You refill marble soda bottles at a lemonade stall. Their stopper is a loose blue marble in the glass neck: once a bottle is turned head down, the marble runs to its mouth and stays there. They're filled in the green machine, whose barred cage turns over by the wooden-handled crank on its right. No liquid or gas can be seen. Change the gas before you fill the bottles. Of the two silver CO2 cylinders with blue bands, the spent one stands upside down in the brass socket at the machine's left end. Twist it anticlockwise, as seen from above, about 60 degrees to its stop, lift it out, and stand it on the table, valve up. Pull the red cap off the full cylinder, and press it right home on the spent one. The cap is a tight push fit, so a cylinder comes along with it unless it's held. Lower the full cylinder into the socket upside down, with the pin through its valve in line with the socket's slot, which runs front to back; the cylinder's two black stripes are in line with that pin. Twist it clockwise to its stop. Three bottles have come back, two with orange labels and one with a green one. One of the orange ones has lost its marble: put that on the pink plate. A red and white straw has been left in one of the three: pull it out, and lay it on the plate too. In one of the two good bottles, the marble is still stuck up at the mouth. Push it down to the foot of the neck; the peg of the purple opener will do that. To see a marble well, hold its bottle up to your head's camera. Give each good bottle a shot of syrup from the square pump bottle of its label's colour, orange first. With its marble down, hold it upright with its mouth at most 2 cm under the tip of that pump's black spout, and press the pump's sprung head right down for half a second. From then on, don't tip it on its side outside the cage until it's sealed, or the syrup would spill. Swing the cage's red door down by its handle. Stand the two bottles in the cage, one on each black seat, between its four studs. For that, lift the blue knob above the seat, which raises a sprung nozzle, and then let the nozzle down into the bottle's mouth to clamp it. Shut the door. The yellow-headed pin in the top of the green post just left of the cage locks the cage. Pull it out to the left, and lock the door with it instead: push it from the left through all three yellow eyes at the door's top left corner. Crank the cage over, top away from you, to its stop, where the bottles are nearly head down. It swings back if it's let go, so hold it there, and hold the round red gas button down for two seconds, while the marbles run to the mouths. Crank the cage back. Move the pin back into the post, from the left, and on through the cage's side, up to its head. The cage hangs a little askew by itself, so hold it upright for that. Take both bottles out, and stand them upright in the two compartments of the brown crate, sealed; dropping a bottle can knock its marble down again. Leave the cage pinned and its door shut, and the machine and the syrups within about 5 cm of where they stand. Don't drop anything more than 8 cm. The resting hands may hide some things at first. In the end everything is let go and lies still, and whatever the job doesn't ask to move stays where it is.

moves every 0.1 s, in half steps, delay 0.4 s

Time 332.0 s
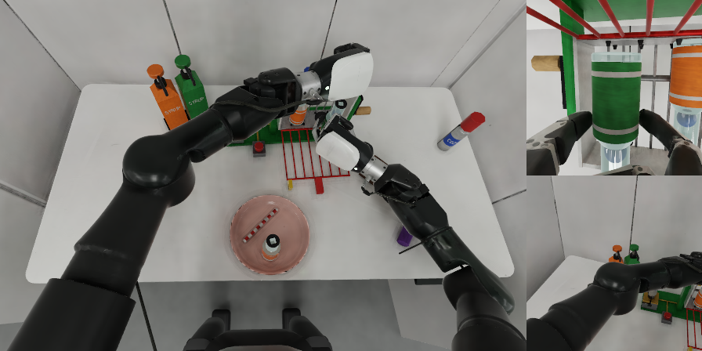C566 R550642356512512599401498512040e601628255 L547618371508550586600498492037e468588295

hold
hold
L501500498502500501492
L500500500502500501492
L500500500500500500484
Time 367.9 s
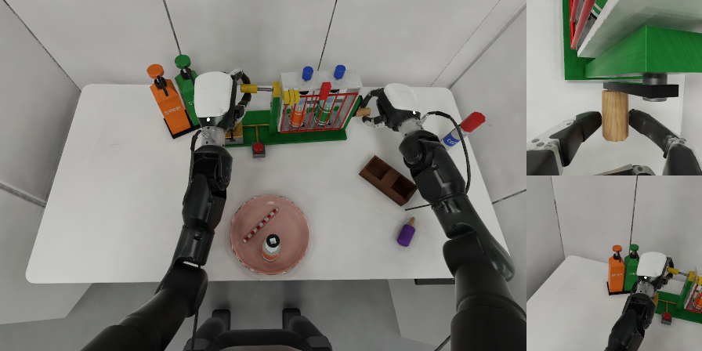C566 R578657373472591531494466594021e598619268 L497629366545561565493430571013e466642257

L496502501
L496502501
hold
hold
hold
hold
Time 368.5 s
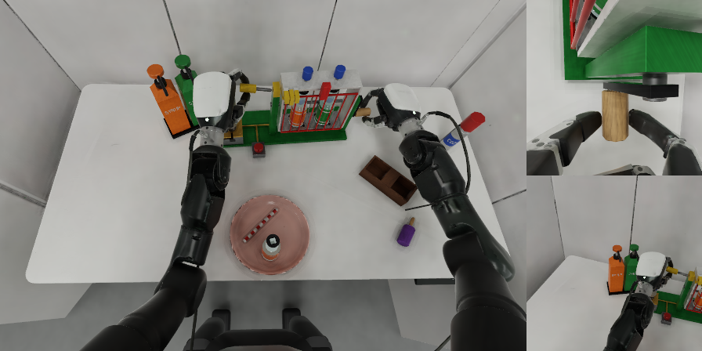C566 R578657373472591531494466594021e598619268 L496630366545561565494430571012e466643257

L500494487515498499492
L502488475531496496492
L505494468535496495492
L508502465535496495492
L512500464535496495492
L512500466533498496492
L511504480518500498492e488504498
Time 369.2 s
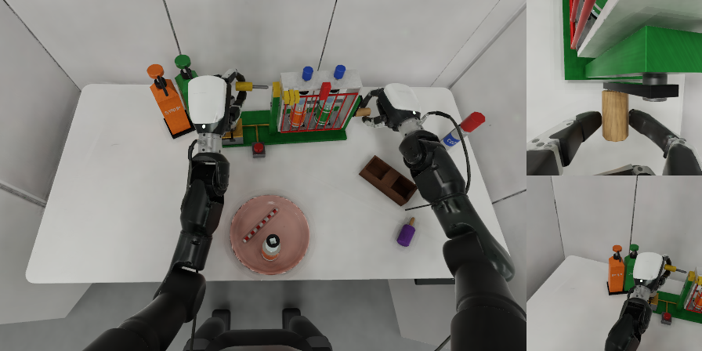C566 R578657373472591531494466594021e598619268 L494626364544549575490420559012e465644254

L513502486515500499492e488500504
L514496484521498501492
L513494486519498500492
L513498494511500499492
L518496498
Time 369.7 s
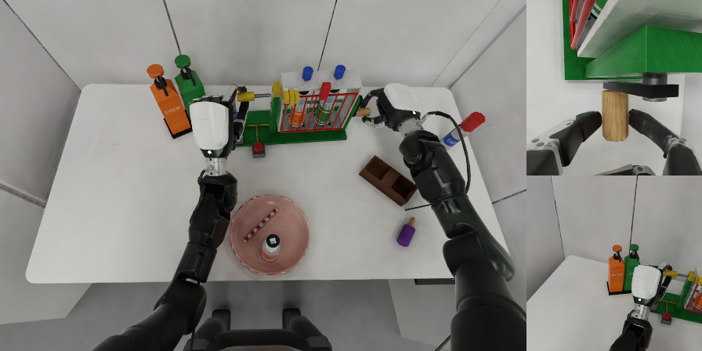C566 R578657373472591531494466594021e598619268 L496625357543526586485408536012e465646250

L521496501
L525494500e501494511
L525494500e498494512
L521494501
L508494501
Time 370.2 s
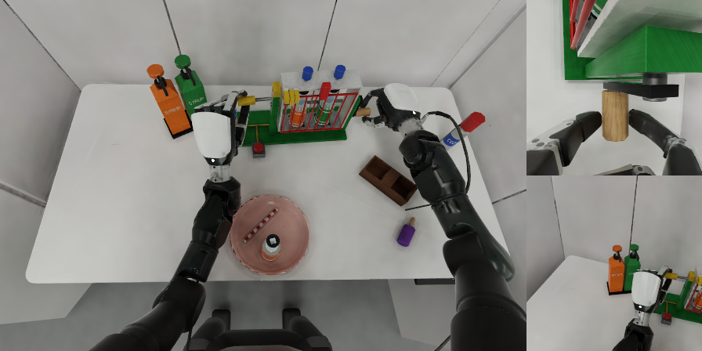C566 R578657373472591531494466594021e598619268 L496625355541517589484405526012e465646251

L502496501
hold
hold
hold
hold
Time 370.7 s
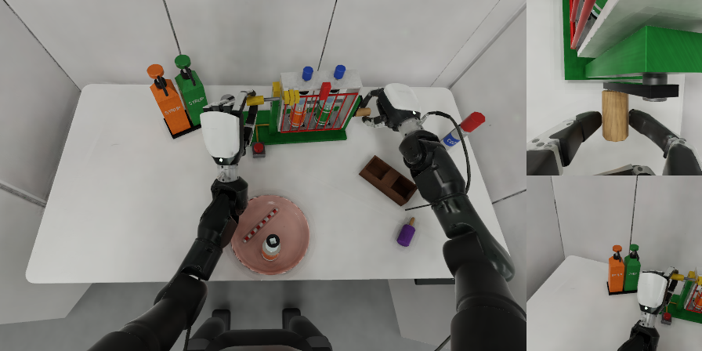C566 R578657373472591531494466594021e598619268 L501625355542517589484405526012e466645252

L506498502
L509498503500504500492
L511498504
L514498503
L516500501
L517498500
L517498500
L519498500
L513498500
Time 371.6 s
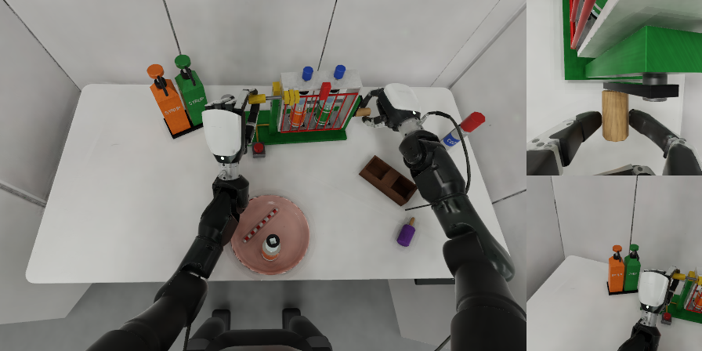C566 R578657373472591531494466594021e598619268 L502624356543517589485405526012e466644253

L511498498
L507496498
L507498498
L507498498
L507498498
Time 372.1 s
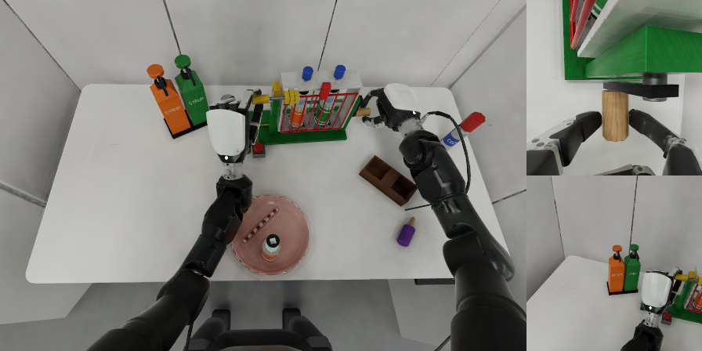C566 R578657373472591531494466594021e598619268 L504625356543518588485405526012e467644254

L505498498
L503498499
L503498499
L503498499
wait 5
L509498499
L518498498
L524496498
L525496500
L525498502
L529496502
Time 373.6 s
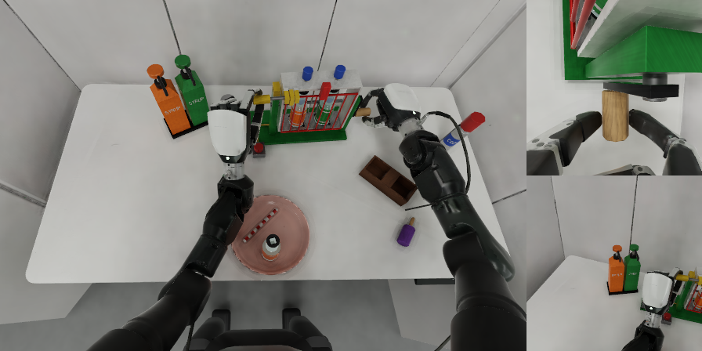C566 R578657373472591531494466594021e598619268 L505625356543518589485405526012e468644254

L527494501
L528494499
L532494498
L535494497
L535492497501506503493
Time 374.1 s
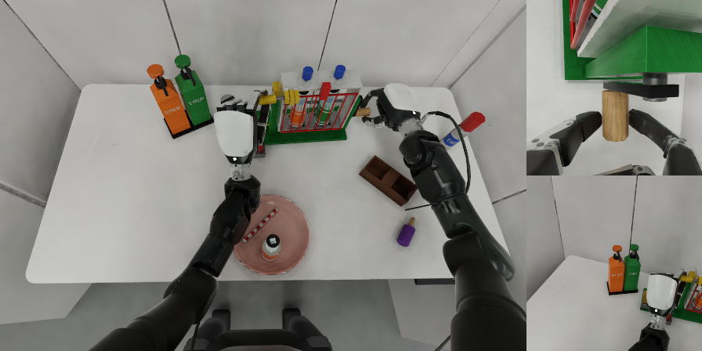C566 R578657373472591531494466594021e598619268 L507625356541517589484405526011e471642255

L539492497501506503493
L535492495501506503493
L530492493502506501493
L526492492502506501493
L528492493502506501493
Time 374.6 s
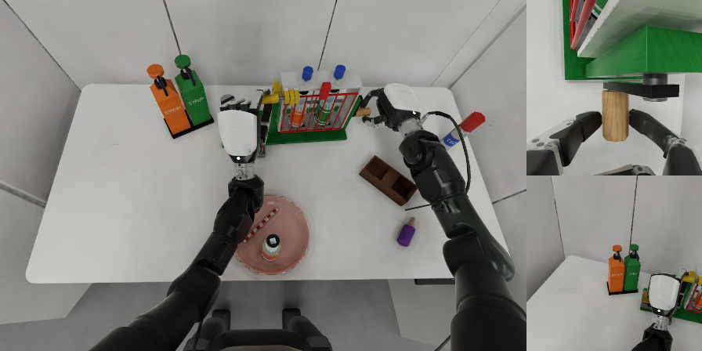C566 R578657373472591531494466594021e598619268 L509626357541518590484405526011e472641256

L528492493502508501493
L528492493502508501493
L528492493502508501493
L528492493502508501493
L528492493502508501493
L528490493502508501493
L528492493502508501493
L526490492502508501493
L526490492502508501493
L520492492502508501493
L513492492502508501493
L513490492504506501493
L508492490504506501493
L501492490504506501493
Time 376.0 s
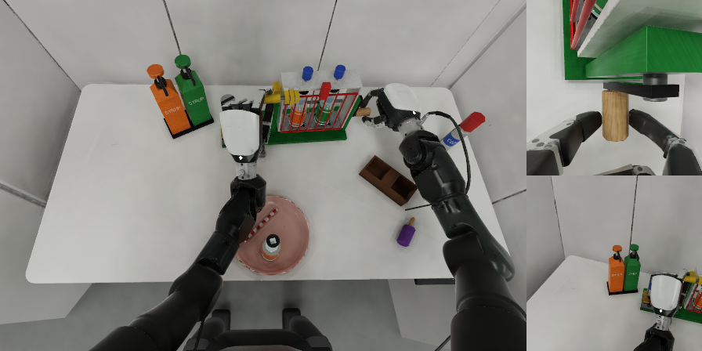C566 R578657373472591531494466594021e598619268 L510626357540518590484405527011e473641256

L501492492
L496492494
L489490494
L489490494
L489490496
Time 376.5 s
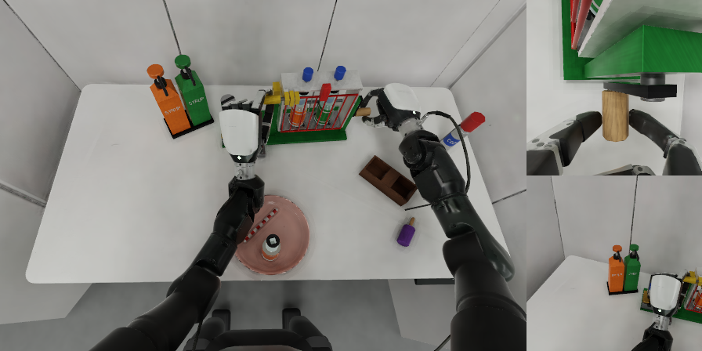C566 R578657373472591531494466594021e598619268 L510626356542519589485405528011e472642255

L491490497
L492488497
L492488497
L492488497
L494488498
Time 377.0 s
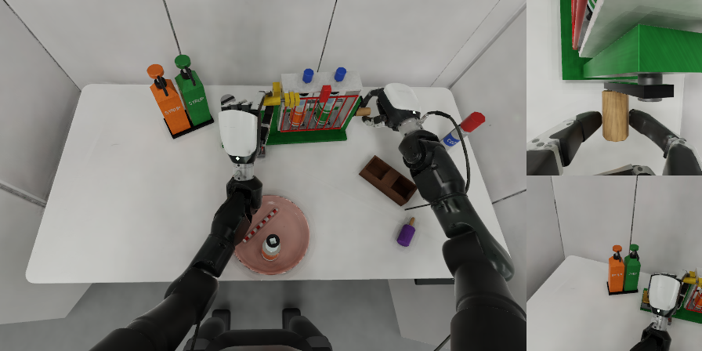C566 R578657373472591532494466594021e598619268 L510626356544519588485405528011e471642255

L496490499
L496488499
L496488499
L496490499
L496490499
L496490499
L496488499
L501488498
L508486496
L510484495
L511486498
L518486498
L520486498
L520486498
L518486498
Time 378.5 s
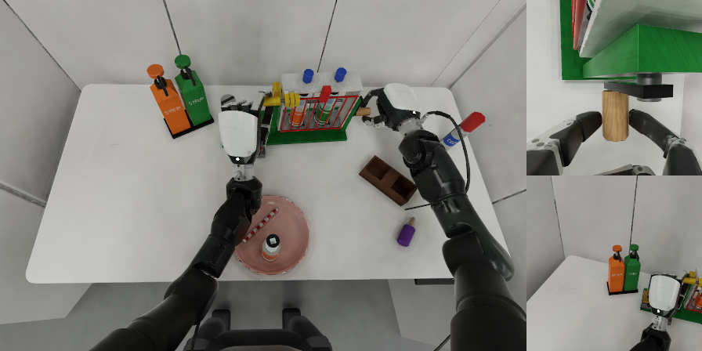C566 R578657373472591532494466594021e598619268 L510627356543520588486405528011e471643255

L518486498
L518486498
L518486498
L516488497
L516488497
L516490495
L516490495
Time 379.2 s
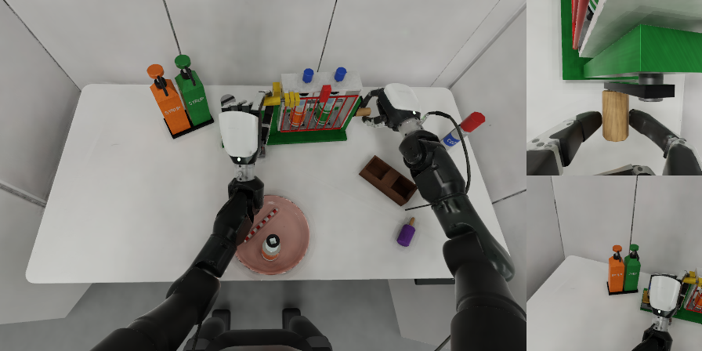C566 R578657373472591531494466594021e598619268 L510626356542519589485405527011e472642255

L516490495
L516490495
L516490495
L516488495
L516490495
L516490495
L510490495
L504490495
L500490494
L496490494
L490490492
L487490494
L487488494
L489488496
L489488496
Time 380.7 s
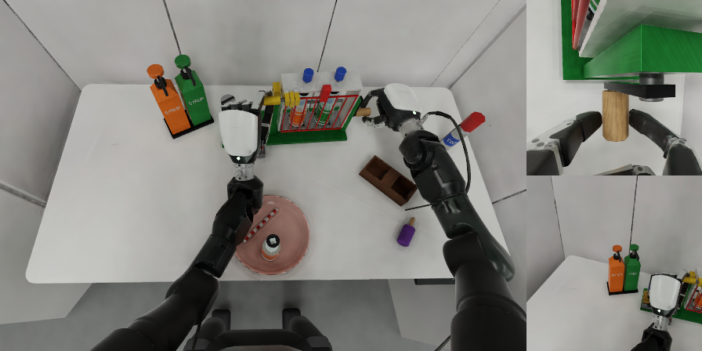C566 R578657373472591531494466594021e598619268 L510626356543520588485405529011e471642254

L489488496
L488488498
L488488498
L488488498
L489488496
L489488496
L488488498
L489488496
L489488496
L488488498
L493486496
L500486494
L504486493
L508484494
L515484494
L516486495
L515484494
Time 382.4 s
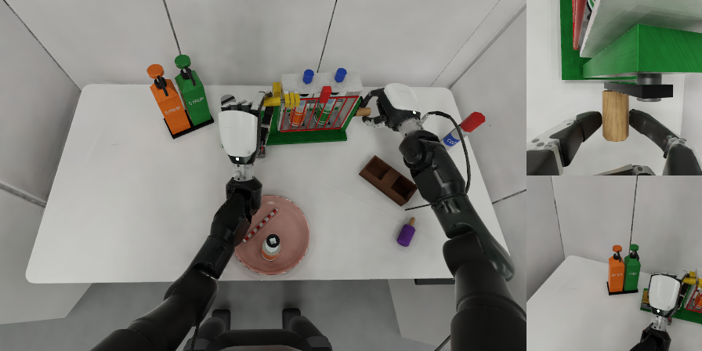C566 R578657373472591531494466594021e598619268 L510627355543520588486405529011e471643254

L515484494
L515484494
L515484494
L515484494
L514486496
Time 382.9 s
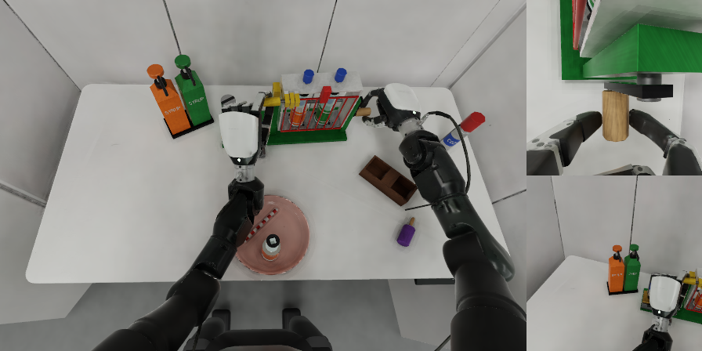C566 R578657373472591531494466594021e598619268 L510627355542520589485405528011e472643254

L514486496
L515486494
L515486494
L515486494
L515486494
L515486494
L515486494
L508486494
L502486494
L500486494
L496486494
L490486492
L488486492
L487486494
L489484496
L489484496505498498494
L489484496505498498494
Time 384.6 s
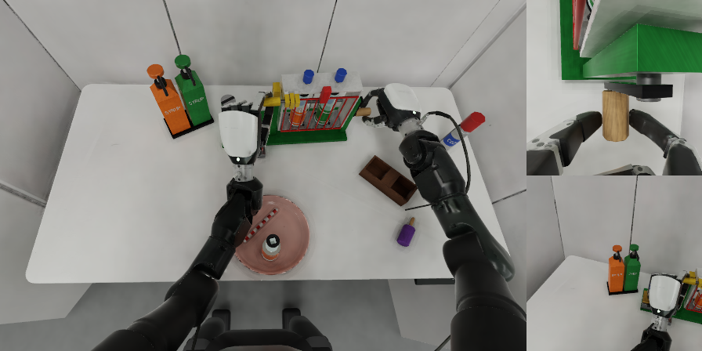C566 R578657373472591531494466594021e598619268 L510627355543521588486405529011e471643254

L489484496505498498494
L489484496507498498494
L489484496507498498494
L489484496507498498494
L489484496507498498494
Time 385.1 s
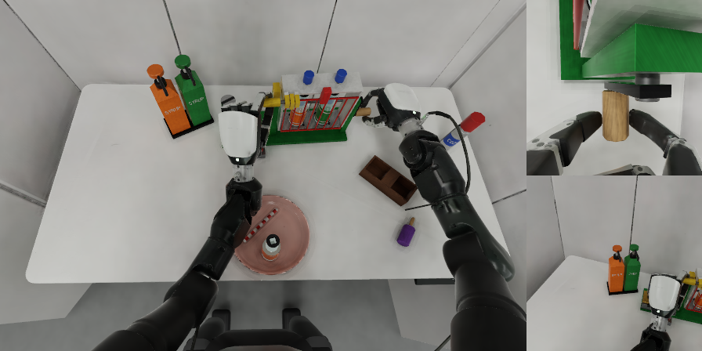C566 R578657373472591532494466594021e598619268 L510627355544521587486406530011e471643253

L489484496507498498494
L489484496507498498494
L489484496507498498494
L489484496507498498494
L493484496507498498494
L500484494505498498494
L504482493505498498494
L508482494505498498494
L515484494507500498494
L516482495507502498494
L516482495
L515482494
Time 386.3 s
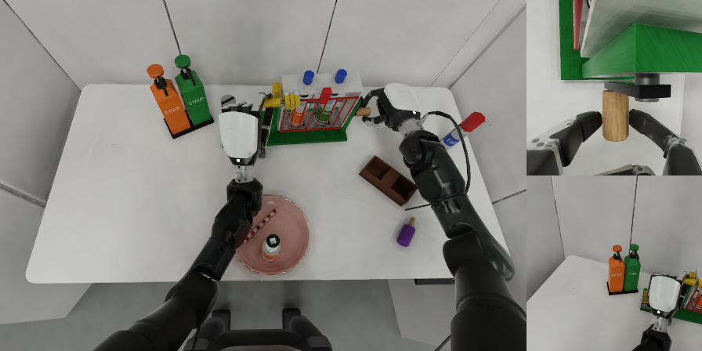C566 R578657373472591531494466594021e598619268 L510627355542521588486406530011e471643253

L515482494
L515484494
L515484494
L515482494
L515482494
L515484494
L515484494
L515482494
L515482494
L515484494
L515482494
L508484494
L502484494
L500482494
L496484492
L490482492
L486482491506502500494
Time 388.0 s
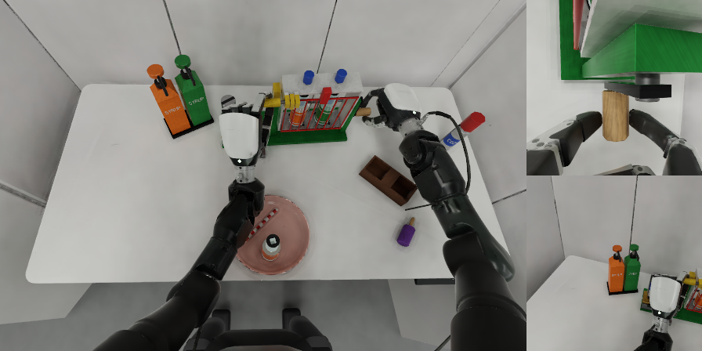C566 R578657373472591531494466594021e598619268 L510627355541520589485405529010e472643253

L487482494507500498494
L487482494507498498494
L489482496507498498494
L489482496507498498494
L487482495507498498494
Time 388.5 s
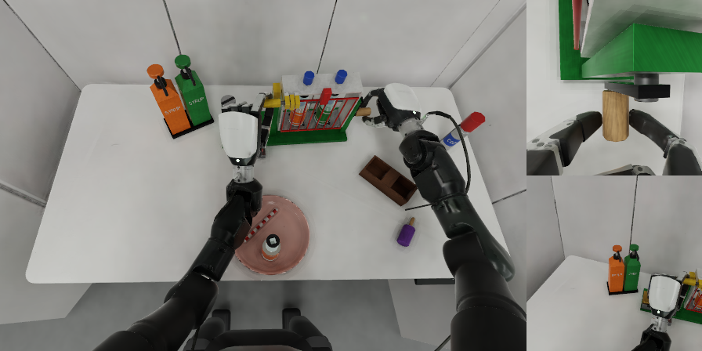C566 R578657373472591531494466594021e598619268 L510627354543522588486406530010e471644253

L489482496507498498494
L489482496507498498494
L487482495507498498494
L487482495507498498494
L487482495507498498494
L489482496507498498494
L489482496507498498494
L489482496507498498494
L493482496507498498494
L500480494507498498494
L504480493507498498494
L509480492508500496494
L515480494508500496494
L516480495505502498494
L515480494
L515480494505504498494
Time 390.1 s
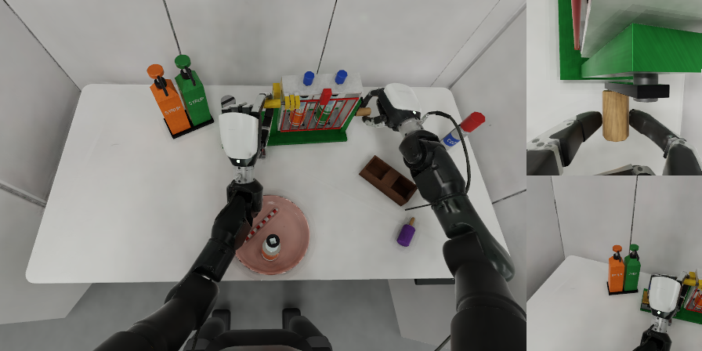C566 R578657373472591531494466594021e598619268 L510627354542522588486405530010e471644252

L515482494505504498494
L515480494505504498494
L515482494504504499494
L515482494504504499494
L515480494505504498494
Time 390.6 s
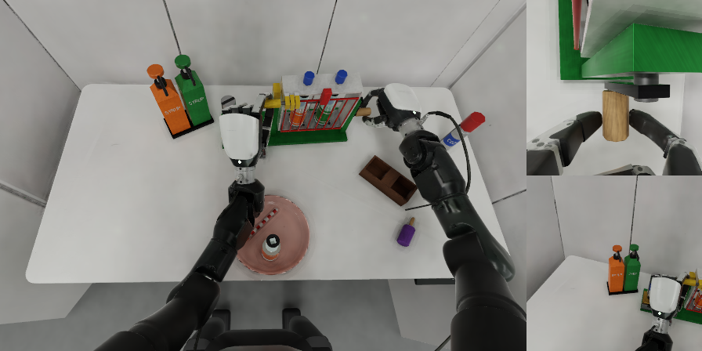C566 R578657373472591531494466594021e598619268 L510627354541521589485405529010e472643253

L515482494505504498494
L515480494506504500494
L515480494506504500494
L515482494504504499494
L515482494504504499494
L515482494504504499494
L509482492504504499494
L503482492504504499494
L501482492507504498494
L494482492507504498494
L488482492507504498494
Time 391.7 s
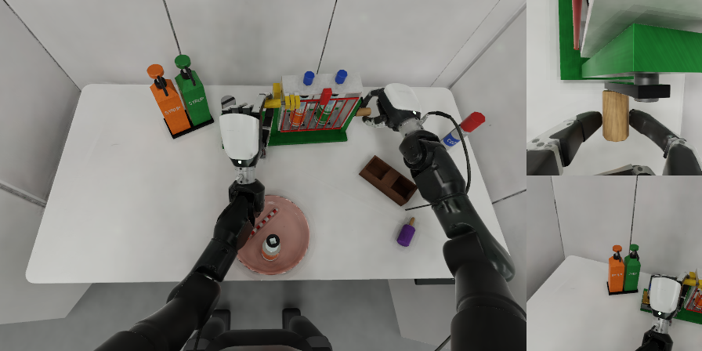C566 R578657373472591531494466594021e598619268 L510627354541521589485405529010e472643253

L488482492507502498494
L487482494507500498494
L487480494507498498494
L487480494507498498494
L487480495507498498494
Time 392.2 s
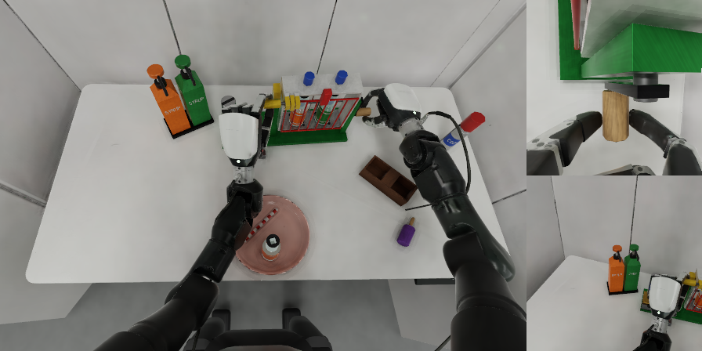C566 R578657373472591531494466594021e598619268 L510627354543522588486406530010e471644252

L489480496507498498494
L489480496507498498494
L489480496507498498494
L489480496507498498494
L489480496507498498494
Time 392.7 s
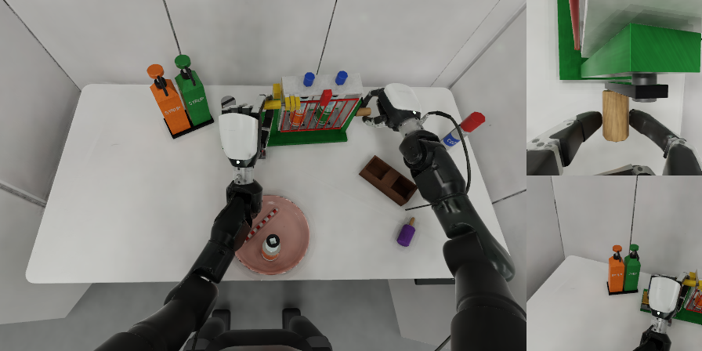C566 R578657373472591531494466594021e598619268 L510627354543522587486406531010e471644252

L489480496507498498494
L489480496509498499494
L487480495509498499494
L489480496508498496494
L489480496508498496494
L489480496507498498494
L493478496507498498494
L500478494507498498494
L504478493508498496494
L508478494508500496494
L515478494508500496494
L516478495507502498494
L514478496507502498494
L515478494507504498494
